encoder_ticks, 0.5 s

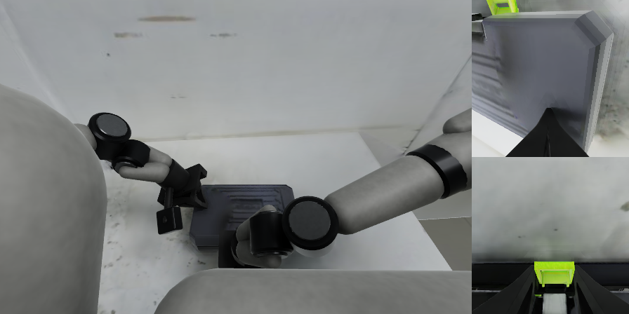R joints -68 28 -107 -131 -55 20 -73, 254 44 50, 22 0 -98, -1 100 0, 35. L joints -49 73 -65 -115 -55 -48 -20, 362 139 86, 0 -51 -86, 1 86 -51, 0. Torso joints 560. Base. Camera 62 60 543, 70 1 -71, 1 -100 -1
1280,2366,836,562,1421,2271,1220,35,1491,2875,1304,736,1419,1504,1816,0,560,0,0,2048

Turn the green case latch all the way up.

1256,2386,875,549,1450,2237,1219,31,1494,2874,1303,737,1411,1509,1812,0,560,0,0,2048
